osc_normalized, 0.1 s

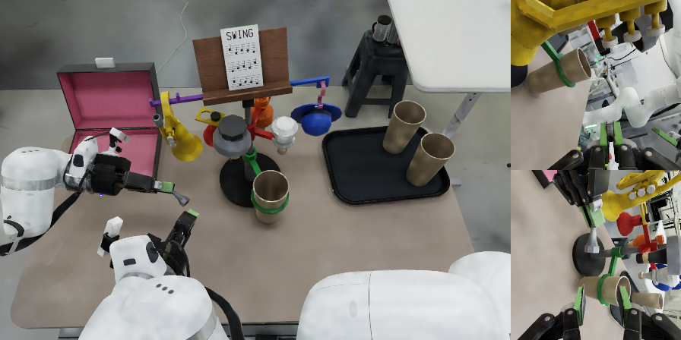R 328 131 267, 83 -18 -53, 42 -43 80, 43. L 434 191 231, -15 -99 -7, -35 -2 94, 9. Camera -1 -8 982, 54 0 -84, -2 -100 -1

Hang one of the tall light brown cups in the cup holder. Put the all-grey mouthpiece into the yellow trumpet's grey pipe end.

[0.002, -0.001, -0.011, 0.000, 0.000, 0.000, 0.00, -0.017, -0.011, 0.005, -0.006, 0.003, 0.008, 0.99]
